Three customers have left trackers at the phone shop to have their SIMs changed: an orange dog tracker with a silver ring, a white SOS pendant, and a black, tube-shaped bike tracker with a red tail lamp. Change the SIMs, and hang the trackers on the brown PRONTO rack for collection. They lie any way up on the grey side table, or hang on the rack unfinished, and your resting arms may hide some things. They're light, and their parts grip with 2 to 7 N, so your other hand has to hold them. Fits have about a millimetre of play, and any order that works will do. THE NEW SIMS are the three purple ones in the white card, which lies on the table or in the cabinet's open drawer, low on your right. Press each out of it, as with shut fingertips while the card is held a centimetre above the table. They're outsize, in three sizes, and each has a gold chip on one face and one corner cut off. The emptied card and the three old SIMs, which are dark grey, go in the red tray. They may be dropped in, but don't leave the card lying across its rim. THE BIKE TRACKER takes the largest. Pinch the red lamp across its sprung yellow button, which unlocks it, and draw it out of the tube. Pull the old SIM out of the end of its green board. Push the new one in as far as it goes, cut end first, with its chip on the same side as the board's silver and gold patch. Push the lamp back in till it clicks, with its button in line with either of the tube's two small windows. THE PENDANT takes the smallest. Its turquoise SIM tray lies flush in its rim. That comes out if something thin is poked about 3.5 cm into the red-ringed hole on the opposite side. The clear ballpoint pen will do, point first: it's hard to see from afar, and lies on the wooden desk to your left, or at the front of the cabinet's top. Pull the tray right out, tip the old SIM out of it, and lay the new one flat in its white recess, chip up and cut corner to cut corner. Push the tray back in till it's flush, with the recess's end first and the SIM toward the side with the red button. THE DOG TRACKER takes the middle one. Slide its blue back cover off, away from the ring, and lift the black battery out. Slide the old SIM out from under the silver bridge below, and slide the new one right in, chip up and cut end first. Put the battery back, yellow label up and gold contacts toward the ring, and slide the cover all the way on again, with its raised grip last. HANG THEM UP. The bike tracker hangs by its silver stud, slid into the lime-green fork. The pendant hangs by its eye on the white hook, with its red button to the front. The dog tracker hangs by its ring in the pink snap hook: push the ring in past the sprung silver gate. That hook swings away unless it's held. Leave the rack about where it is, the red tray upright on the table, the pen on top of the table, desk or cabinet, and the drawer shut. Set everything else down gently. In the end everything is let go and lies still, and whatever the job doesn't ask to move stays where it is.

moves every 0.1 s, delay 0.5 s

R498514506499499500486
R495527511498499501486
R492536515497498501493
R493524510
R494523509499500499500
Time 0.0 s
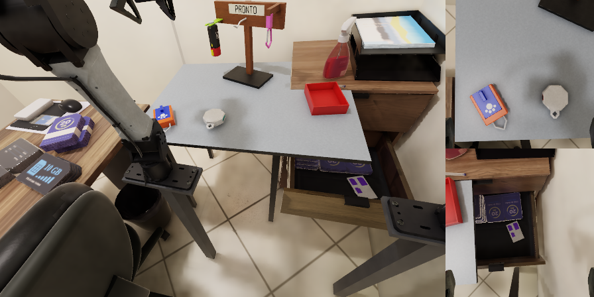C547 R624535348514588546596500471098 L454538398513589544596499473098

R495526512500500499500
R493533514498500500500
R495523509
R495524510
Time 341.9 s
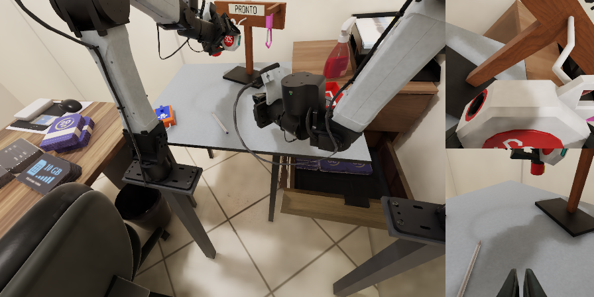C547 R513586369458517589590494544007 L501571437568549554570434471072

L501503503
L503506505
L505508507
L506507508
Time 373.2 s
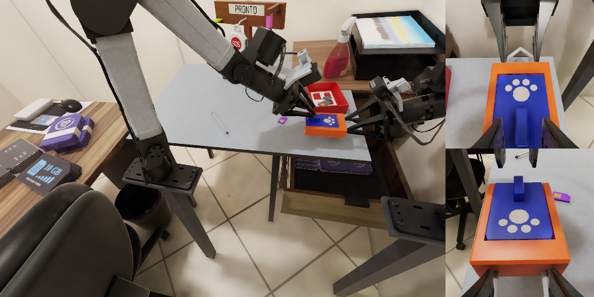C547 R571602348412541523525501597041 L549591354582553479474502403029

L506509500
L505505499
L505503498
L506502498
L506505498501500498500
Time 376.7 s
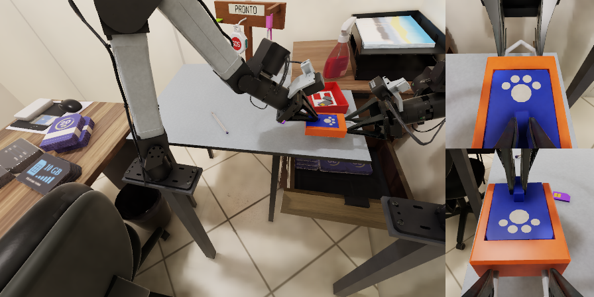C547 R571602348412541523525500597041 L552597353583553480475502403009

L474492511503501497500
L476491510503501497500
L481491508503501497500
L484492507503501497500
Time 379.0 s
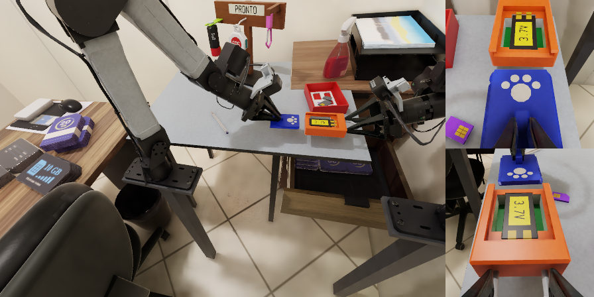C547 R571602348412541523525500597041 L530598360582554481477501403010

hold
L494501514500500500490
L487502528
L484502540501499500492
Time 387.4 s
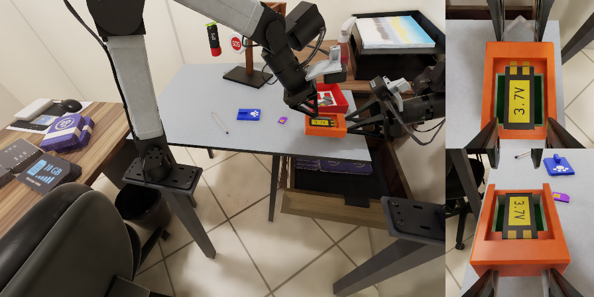C547 R571602348412541523525500597041 L551592353556582486475500403034

L501502500
L501502500
hold
hold
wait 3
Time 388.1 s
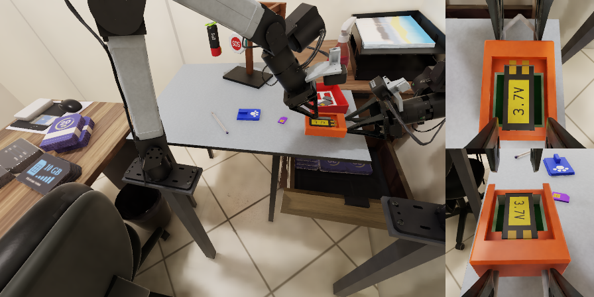C547 R571602348412541523525500597041 L551592353556582486475501403034

hold
hold
hold
L508497499500502498500
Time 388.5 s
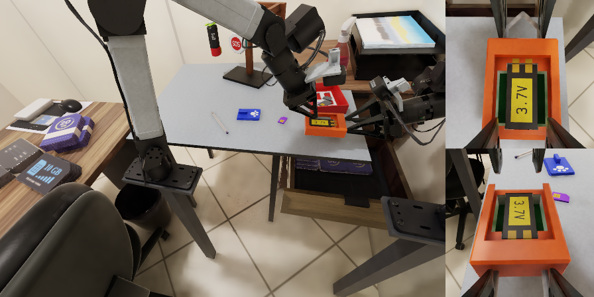C547 R571602348412541523525500597041 L551592354556582488476502403034

L514496499502504497500
L518494500502505496500
L518490501502504496500
L513489501501502496500
L507491499500501497500
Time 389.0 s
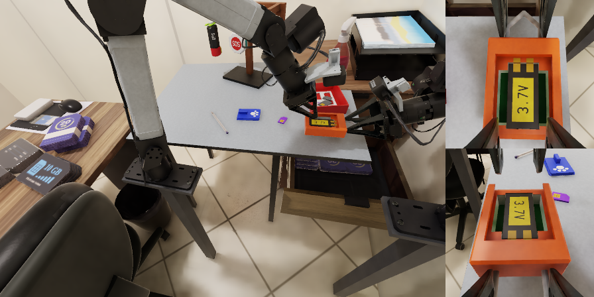C547 R571602348412541523525500597041 L551593354556582488475503403034

L504495498498500498500
L502497498498499499500
L500500497497499500500
L498502496496499501500
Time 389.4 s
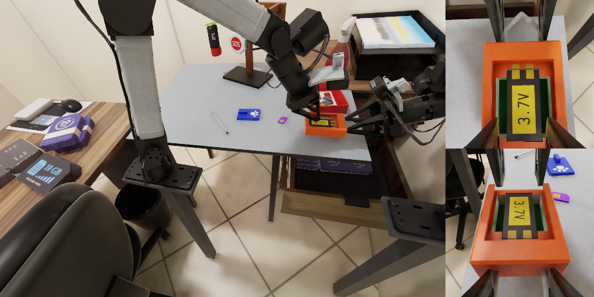C547 R571602348412541523525500597041 L553595354555583487472504404034

L498502496496499501500
L498501496496499501500
L499501496496499501500
L499501496496499500500
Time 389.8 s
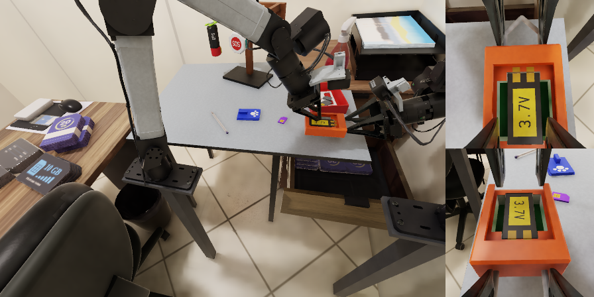C547 R571602348412541523525500597041 L553594354555582487472504404034

L499501496497499500500
L499500496497499500500
L500498498
L501498498
L501498499
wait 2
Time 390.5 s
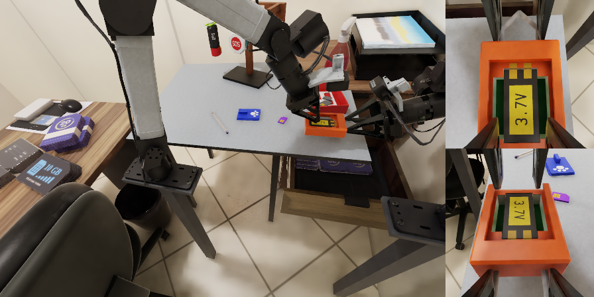C547 R571602348412541523525500597041 L553595353555583487473502404034

hold
hold
hold
hold
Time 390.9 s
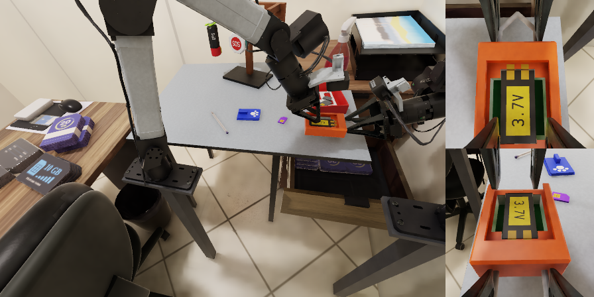C547 R571602348412541523525500597041 L553595353555582486473501404034

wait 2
L502504501
L503508501
L502513501
L500517499
L499519499499500504500
L499517499499500503500
L500516500
L500514500
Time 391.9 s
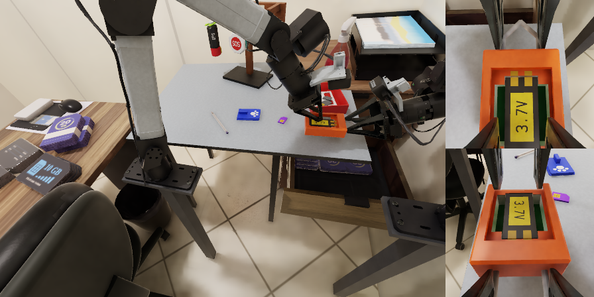C547 R571602348412541523525500597041 L554595353557581486473503404034

L498512500
L496510500500499503500
L496509500
L497508500
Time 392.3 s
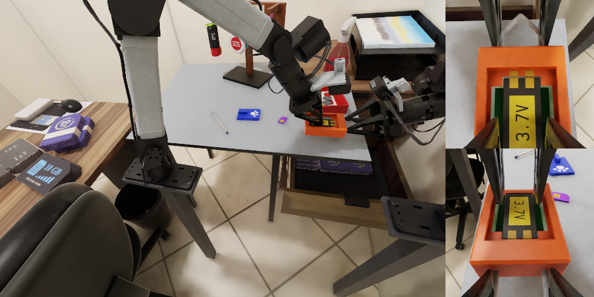C547 R571602348412541523525500597041 L555598353557581486473502404034

L497507501
L498507502
L498505502
L498504501
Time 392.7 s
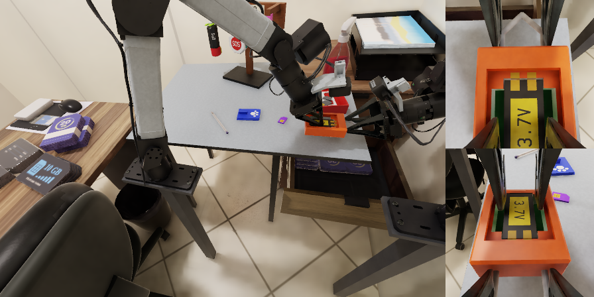C547 R571602348412541523525500597041 L556599353556581486473502404034

hold
hold
hold
hold
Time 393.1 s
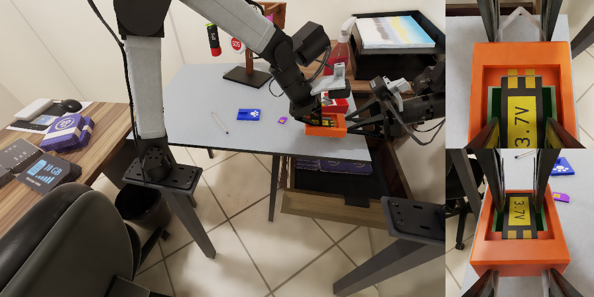C547 R571602348412541523525500597041 L555601353555582486473501404035

L500500501500500500495
L500500501500500500495
L500500501500500500490
L500499500500500500490
L500500500500500500490
L500500500500500500495
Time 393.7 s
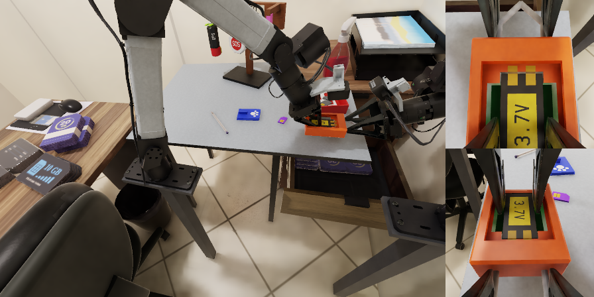C547 R571602348412541523525500597040 L555601353555582486473501404034

L500500500500500500495
L500500500500500500495
L500500500500500500505
L504475501501500498500
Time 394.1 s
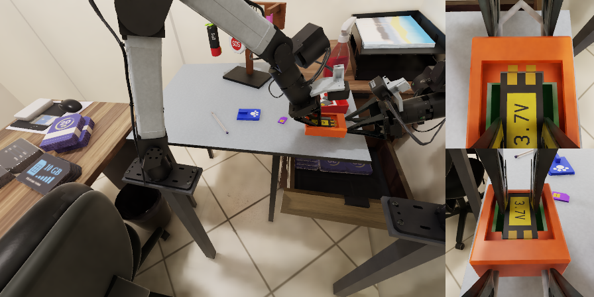C547 R571602348412541523525500597040 L555601353555582486474502404029

L507450502502500495500
L506431508502500493500
R501503500 L503418512502500490500
R502506499499500496490 L490432512501500490500
R501503500 L478453513501501492500
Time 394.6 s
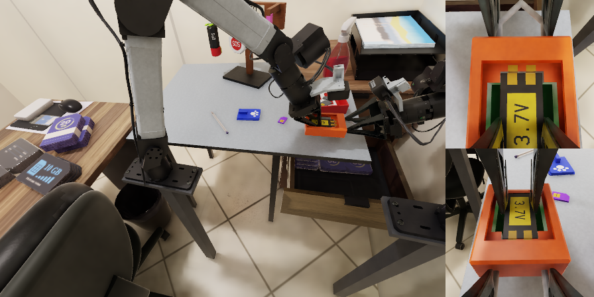C547 R571602348412541523525500597040 L555601353555583486474501404029

L465474510500501496500
L470486504499503498500
L470493505500503497500
L468497507500503495500
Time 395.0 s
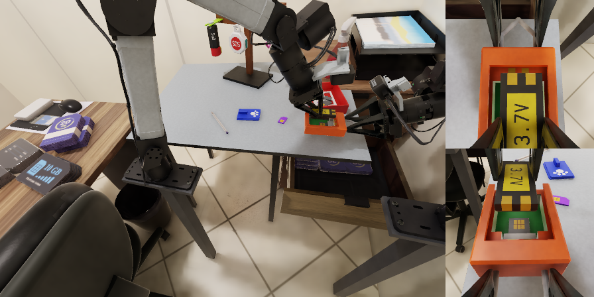C547 R570601348411540523525500597040 L553589353553584486474500403029

L464499509501503494500
L466500509502503493500
L467503508502504493500
L466506507501504494500
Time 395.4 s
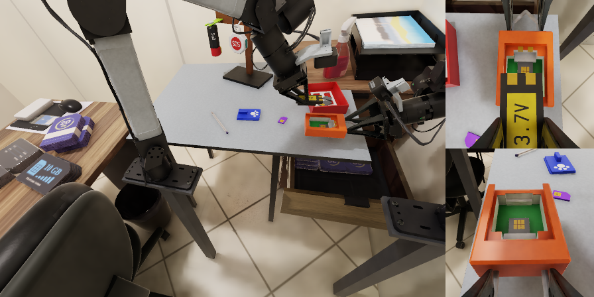C547 R571602348412542523525500597040 L544584357554583487476500403029

L478500505501505494500
L484505503501505495500
L485513502500505495500
L480522503499504496500
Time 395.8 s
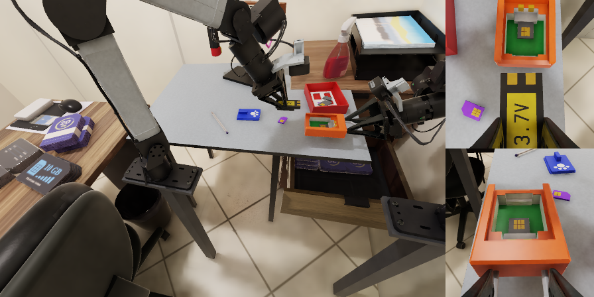C547 R571602348412542523525501597040 L531588360554583487477500403029

L484517502499503497500
L490519500499503497500
L495520499499503497500
L495522498498503498500
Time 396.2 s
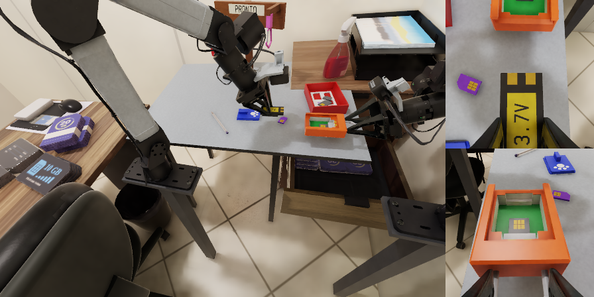C547 R571602348412542523525501597040 L522594362554583486476500403029

L497512498499502498500
L499508499499502497500
L501507500499502497500
L501509500499502497500
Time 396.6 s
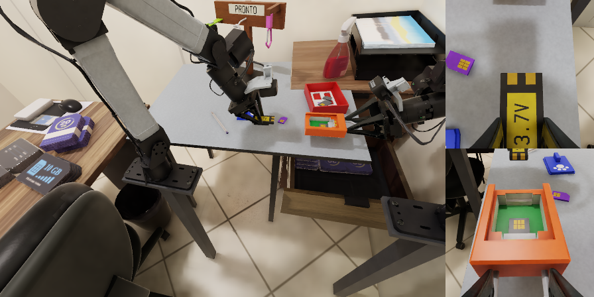C547 R571602348412542523525501597040 L517602363555583486475500403029

L500508499499501497500
L501504499499501497500
L501503499498501498500
L501504499499501498500
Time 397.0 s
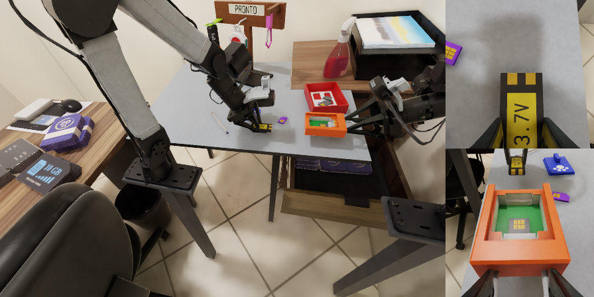C547 R571602348412542523525500597040 L516609362554583485474500403029

L502504499499501497500
L502502498499502498500
L502501497500502499500
L502500497
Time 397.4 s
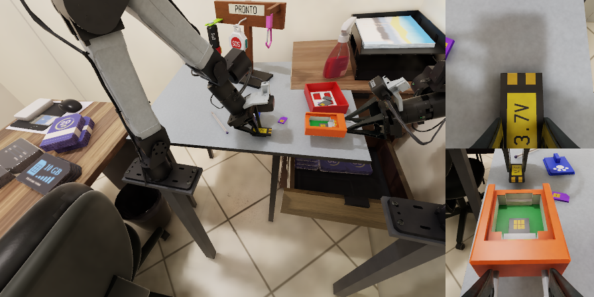C547 R571602348412542523525500597040 L516612362554583485474500403029

L501500498
hold
hold
hold
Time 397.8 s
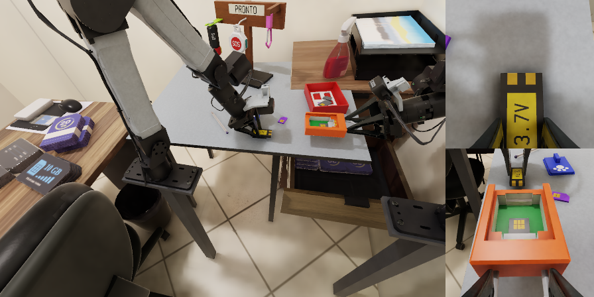C547 R571602348412542523525500597040 L516614362554583485474500403029

hold
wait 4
L500500498499500500518
L500500499499500500518
L501499500499500500510
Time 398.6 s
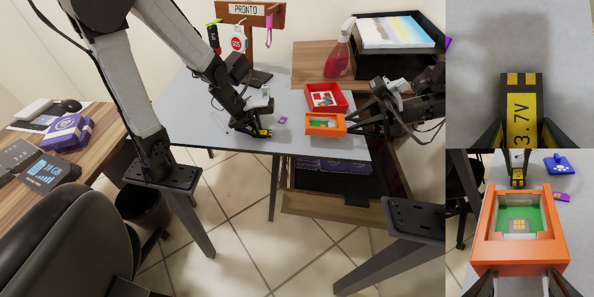C547 R571602348412542523525501597040 L516614362555582486474501404029

L502497501
L502497501
L502497502
L502477508502500498500
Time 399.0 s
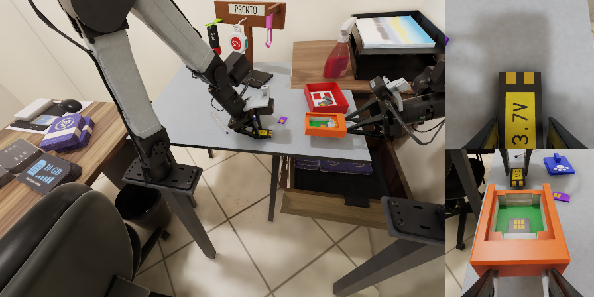C547 R571602348412542523525501597040 L516614362554583485473500404046

L503458513504500496500
L507447518508499494500
L508445521510498493500
L516461509507498497500
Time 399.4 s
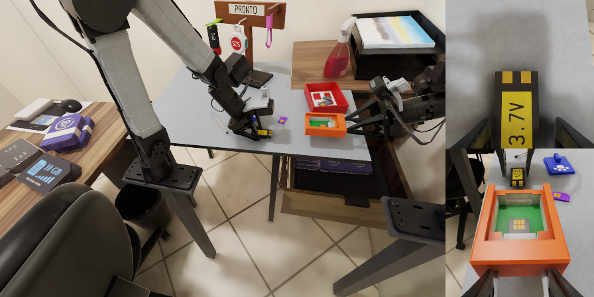C547 R571602348412542523525501597040 L516614362554582484473499404046

L527474500505499500500
L536480493503499502500
L529487494501497503500
L529487497501495504495
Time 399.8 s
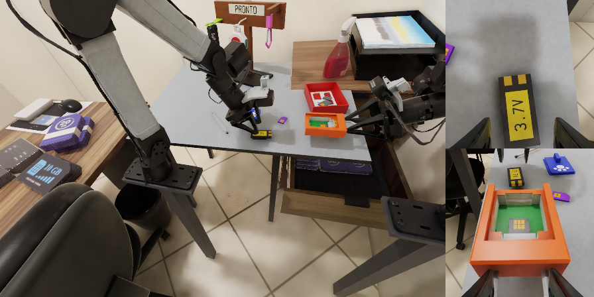C547 R571602348412542523525501597040 L515605361553583483472498404046

L532485498502494504495
L539480498503494502490
L539479498503494502490
L538480498503494503492
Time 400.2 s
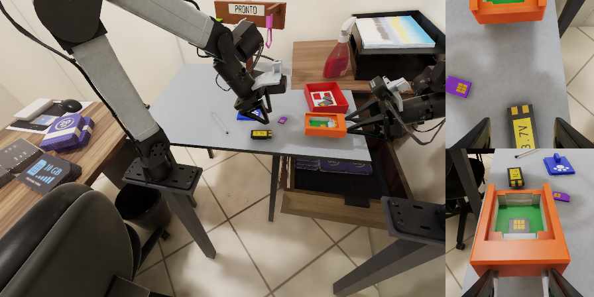C547 R571602348412542523525501597040 L523597359554583484468502405046

L539480498504494502500
L540481498504494502500
L541482498504494502500
L540484498504494502500
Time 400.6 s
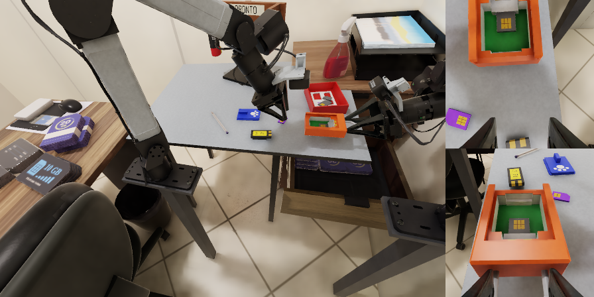C547 R571602348412542523525501597040 L534592355551584484468501405036

L527489502504494501500
L514503506503494501500
L506513508502495501500
L505519508502496501500
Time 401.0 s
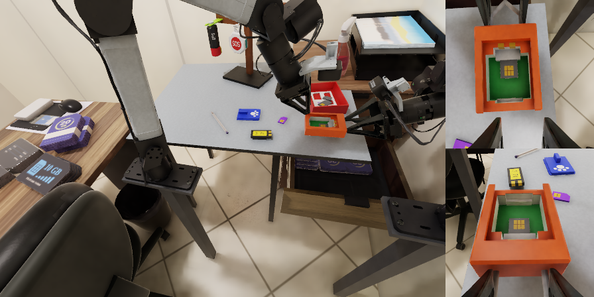C547 R571602348412542523525501597040 L547587352549586485469501405030

L503520506502496502500
L499521505501496503500
L499518505501497503500
L499516504502497502500
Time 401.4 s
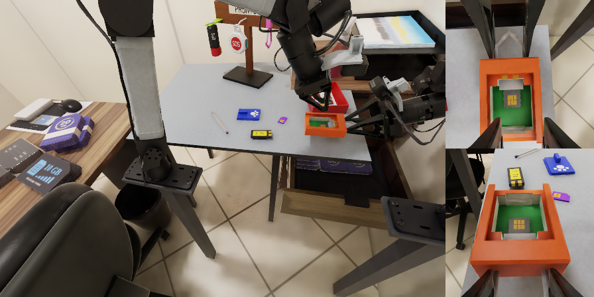C547 R571602348412542523525501597040 L555586350548587487471502404030

L500515504502497502500
L499515504502497502500
L499512506501497502500
L497509507500497501500
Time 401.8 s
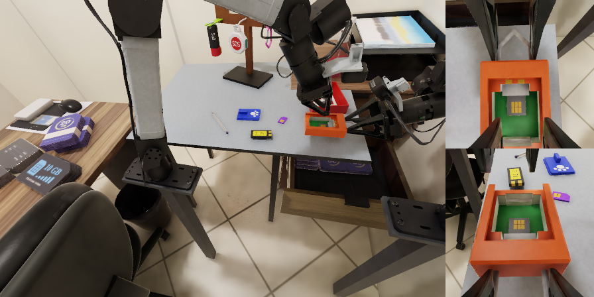C547 R571602348412542523525501597040 L556590351548587488471502404030

L498506507
L498505506
L498504505
L499504505
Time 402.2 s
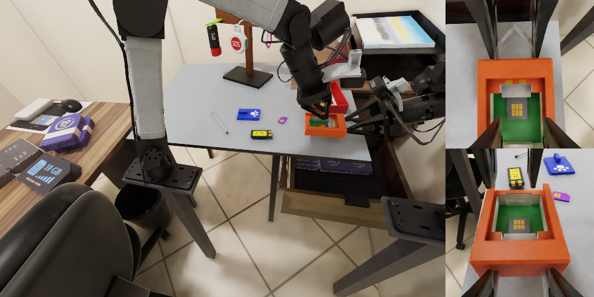C547 R571602348412542523525501597040 L556593351547587488472502404030

L499504505
L499503505
L498503504
L498503504
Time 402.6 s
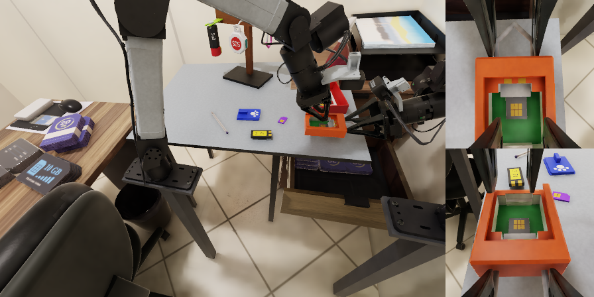C547 R571602348412542523525501597040 L556593351547587488472502404030

L499502504
L500501503
L500500502
hold
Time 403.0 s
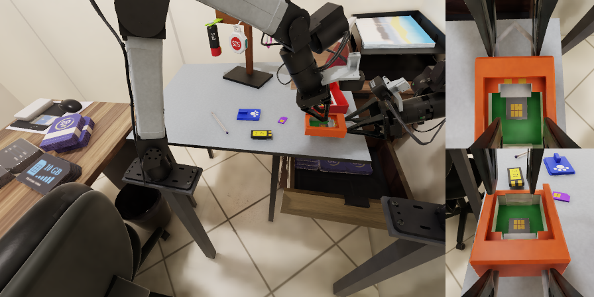C547 R571602348412542523525501597040 L556594351547587488472502404030

hold
L502507503
L503513505
L502516504
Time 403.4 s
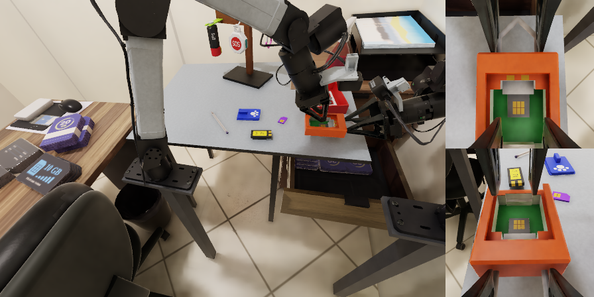C547 R571602348412542523525501597040 L556595352547588488473501404030

L500516501
L501513499
L501510498
L500510497
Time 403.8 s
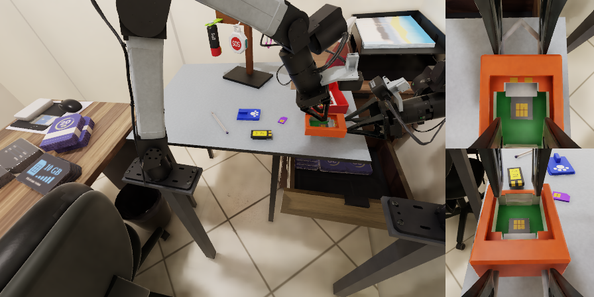C547 R571602348412542523525501597040 L557595353548587489474502403030

L500510496
L501512496
L501512495
R499497500 L500510494
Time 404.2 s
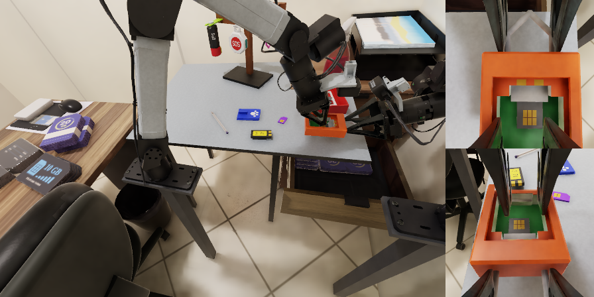C547 R571602348412542523525501597040 L557600354548587489475502403030

R498496500501500503490 L500508494500502501500
R498495501501500503490 L499507495
R498495500501500503490 L499507495
R498495501501500503490 L499507495
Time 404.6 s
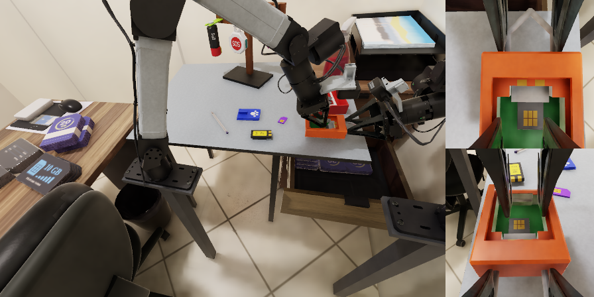C547 R571603348413544523526501597040 L558601354548587489474502403030

R498496501501500503490 L499507495
R498496501501500503490 L499507495
R498496501501500503490 L498507496
R498496501501500503490 L498507496
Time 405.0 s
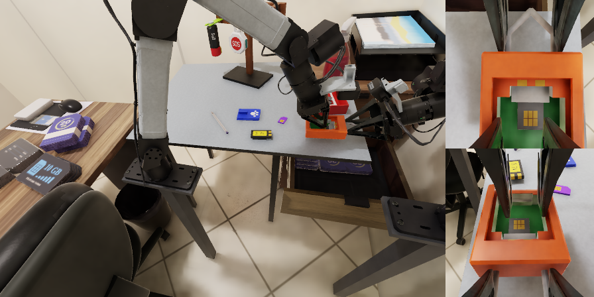C547 R571603348413545523526501597040 L558602354549587489475502403030

R498496501501500503490 L498507496
R499496501 L498507497
R498496501 L497506497
R498496502502499503490 L497506497
R498496501 L497506497
R499496502 L497506497
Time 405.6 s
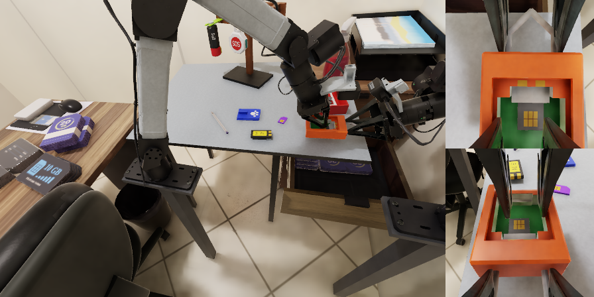C547 R571603348413545523526501597040 L559602354549586489475502403030

R499495502 L498506497
R499495502 L497506497
R499495503 L497506498
R498495503 L497506498
R499495503 L497505498
R499495503 L497505499
R499495503 L498505498
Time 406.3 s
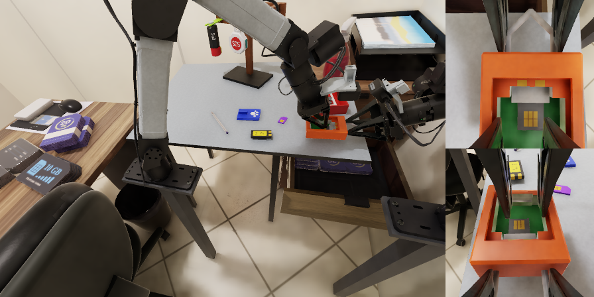C547 R572603348413544523526501597040 L559602353549586489474502403030

R498495503 L498505498
R498495503 L498505499
R498495503 L497505499
R498495502 L500485507501500499500
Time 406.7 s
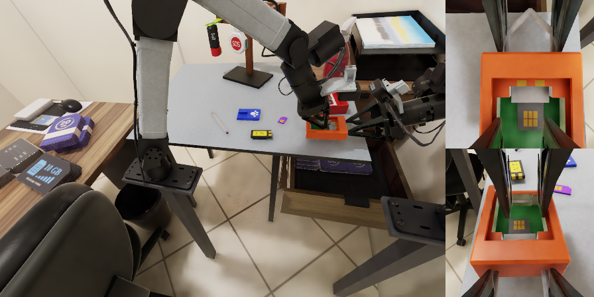C547 R572603348413544522526501597040 L559602353549586489474502403030

R498495502 L502465515503499495500
R498496502 L501458516503499495500
R499498501 L500455514503499494500
R501503498 L501450514504499493500
R502508496497501495490 L501444516505499492500
R504511496497501493490 L502457511503499493500
